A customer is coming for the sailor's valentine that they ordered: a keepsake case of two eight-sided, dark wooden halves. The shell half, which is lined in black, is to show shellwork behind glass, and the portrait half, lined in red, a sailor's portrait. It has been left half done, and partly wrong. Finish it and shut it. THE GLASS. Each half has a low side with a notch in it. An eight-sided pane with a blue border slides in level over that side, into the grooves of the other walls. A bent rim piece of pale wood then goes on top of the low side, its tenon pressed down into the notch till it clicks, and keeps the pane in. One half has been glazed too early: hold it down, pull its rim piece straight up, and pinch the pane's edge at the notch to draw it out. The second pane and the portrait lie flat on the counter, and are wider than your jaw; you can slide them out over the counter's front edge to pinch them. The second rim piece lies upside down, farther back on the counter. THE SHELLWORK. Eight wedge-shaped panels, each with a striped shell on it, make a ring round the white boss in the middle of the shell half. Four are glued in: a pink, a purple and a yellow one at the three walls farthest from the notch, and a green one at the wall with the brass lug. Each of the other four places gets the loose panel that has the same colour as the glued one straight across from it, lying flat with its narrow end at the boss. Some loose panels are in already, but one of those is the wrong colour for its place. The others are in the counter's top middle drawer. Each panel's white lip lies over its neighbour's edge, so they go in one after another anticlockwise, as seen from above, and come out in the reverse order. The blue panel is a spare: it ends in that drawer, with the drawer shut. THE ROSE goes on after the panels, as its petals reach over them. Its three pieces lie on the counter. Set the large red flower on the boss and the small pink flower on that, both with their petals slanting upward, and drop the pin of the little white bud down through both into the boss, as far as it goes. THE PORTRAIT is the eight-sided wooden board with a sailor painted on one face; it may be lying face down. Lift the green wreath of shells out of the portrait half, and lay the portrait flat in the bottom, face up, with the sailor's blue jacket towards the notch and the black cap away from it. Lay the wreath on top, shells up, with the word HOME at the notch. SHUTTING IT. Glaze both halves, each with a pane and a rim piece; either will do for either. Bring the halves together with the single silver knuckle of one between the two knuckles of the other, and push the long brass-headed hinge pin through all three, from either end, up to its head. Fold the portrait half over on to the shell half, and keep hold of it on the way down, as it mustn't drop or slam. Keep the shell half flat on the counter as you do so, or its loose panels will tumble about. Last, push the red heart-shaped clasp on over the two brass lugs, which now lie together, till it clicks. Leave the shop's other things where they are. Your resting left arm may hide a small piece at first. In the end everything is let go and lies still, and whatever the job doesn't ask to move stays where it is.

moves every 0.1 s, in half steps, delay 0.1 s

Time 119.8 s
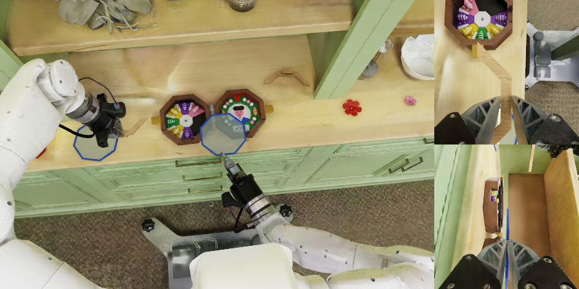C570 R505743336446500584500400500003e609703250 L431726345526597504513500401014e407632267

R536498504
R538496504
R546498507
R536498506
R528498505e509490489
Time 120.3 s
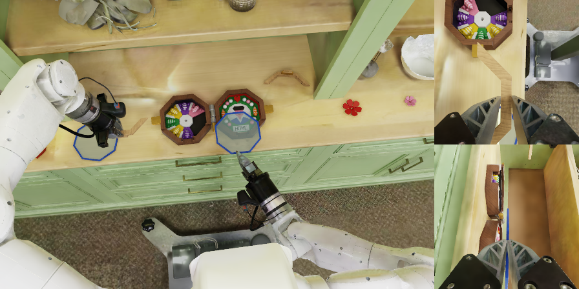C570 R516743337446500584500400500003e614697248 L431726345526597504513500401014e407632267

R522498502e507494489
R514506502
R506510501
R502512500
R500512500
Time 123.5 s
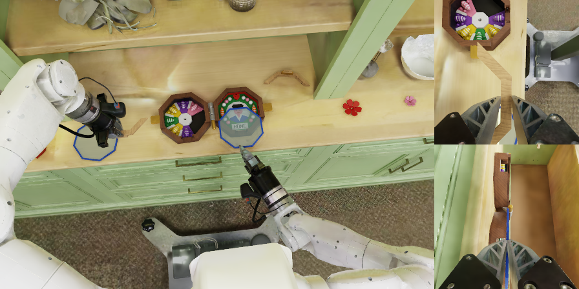C570 R518749344447500585500400500003e612700249 L431726345526597504513500401014e407632267

R504500504
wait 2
R503498494
R501496488
R502496482
R500498486
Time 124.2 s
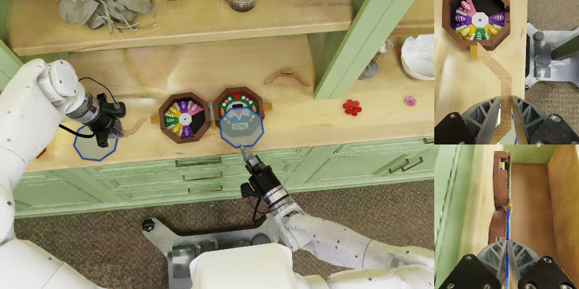C570 R518748343447500585500400500003e612700249 L431726345526597504513500401014e407632267

R498498486
R496496481
R496496479
R496496481
R496496485
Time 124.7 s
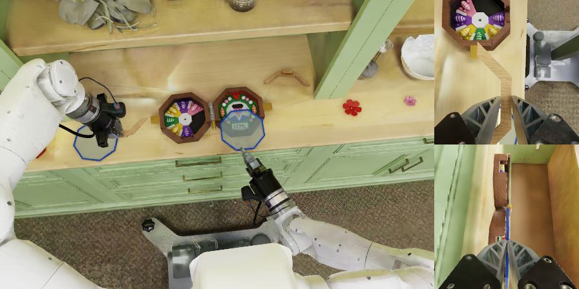C570 R519748341448500585499400500003e613699248 L431726345526597504513500401014e407632267

R495498489
R495498491
R495498493
R495500493
R497500494
R497500494
R498500496
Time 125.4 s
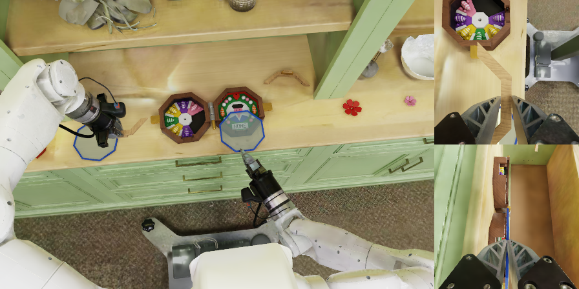C570 R518748340447500585499400500003e613699247 L431726345526597504513500401014e407632267

hold
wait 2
R500502502500504502498
R498506504
R499508508
R502506514
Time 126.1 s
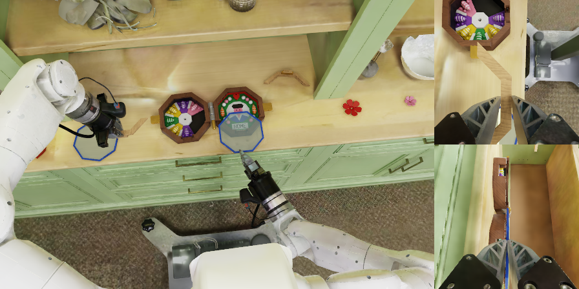C570 R518748339448500586500400500003e612700247 L431726345526597504513500401014e407632267

R500502520
R499500524
R500500522
R500500520
R500500516
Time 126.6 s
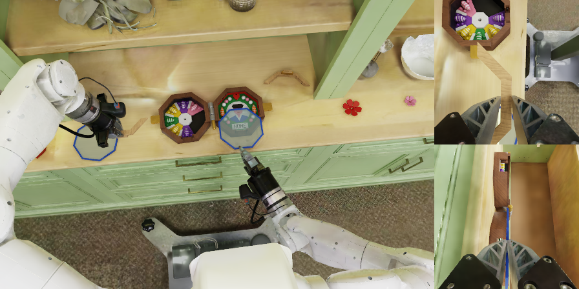C570 R518749343448500586500400500003e611701248 L431726345526597504513500401014e407632267

R500500518
R500500520
R502500518
R503500512
R501500506
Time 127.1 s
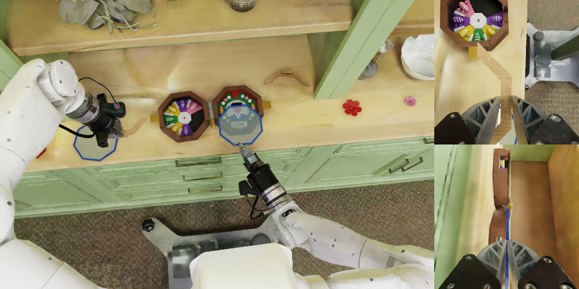C570 R517749346448500586500400500003e610701249 L431726345526597504513500401014e407632267

R501500506
R501500506
R502500504
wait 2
R502500502500502500514
R502500502500502500511
R500502500500502500507
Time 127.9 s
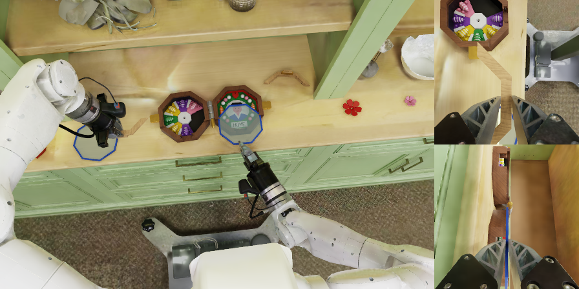C570 R517748347449499586501400500010e610702249 L431726345526597504513500401014e407632267

hold
hold
hold
R501502488498498500500
R500500478
R501500474500496500500
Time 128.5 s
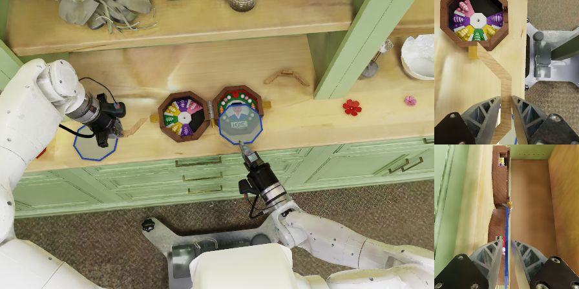C570 R518748346449500586500400500013e610702249 L431726345526597504513500401014e407632267

R499500472
R500502482500496498487
R497500492500498500487
hold
R496498498
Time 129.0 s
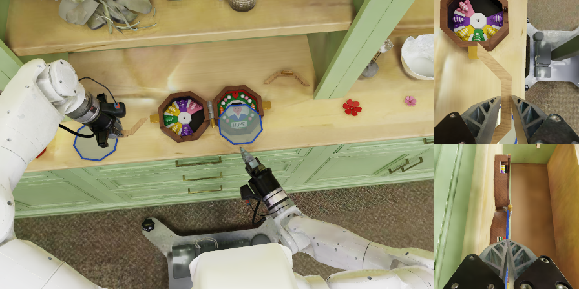C570 R518748342448500585500400500000e612700248 L431726345526597504513500401014e407632267

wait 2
R497500506
R496500514
R497500524
R499498528
R501498530
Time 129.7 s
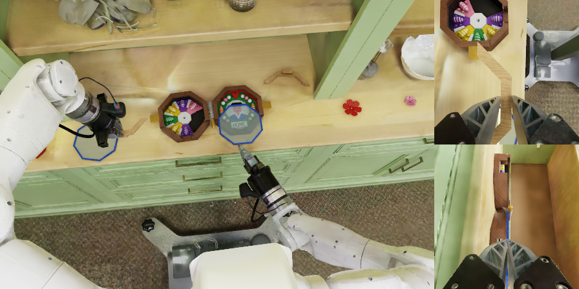C570 R517749344447500585501400500000e611701249 L431726345526597504513500401014e407632267

R500498532
R500498534
R498498534
R500498534
R500498532
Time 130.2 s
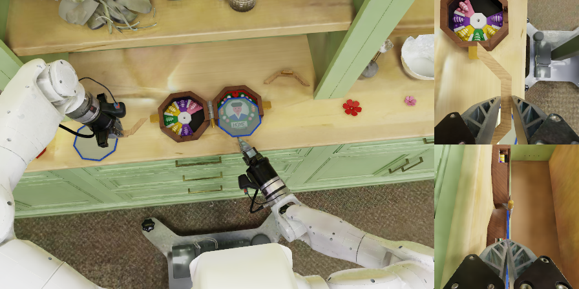C570 R516749351447500585501400500000e609702252 L431726345526597504513500401014e407632267

R501496530
R499498528
R499498524
R502498518
R502498516
